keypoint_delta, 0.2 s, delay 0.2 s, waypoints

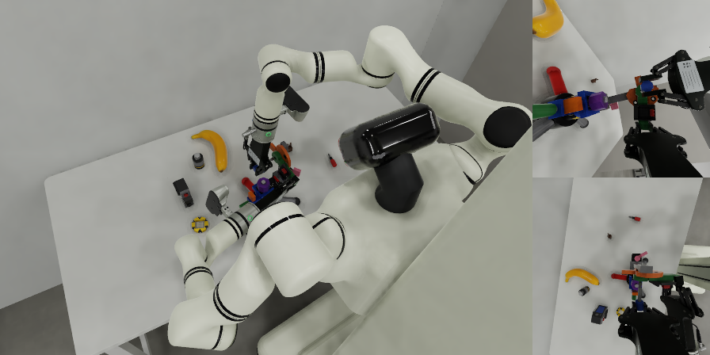R -26 813 572, -14 99 -1, 59 7 -80, 18. L 68 837 541, 71 12 69, 24 -97 -9, 22. Camera 1035, 0 83 56, 100 0 0

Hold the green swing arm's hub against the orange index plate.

R504500502510501485489498514 L499501501496520500508477497
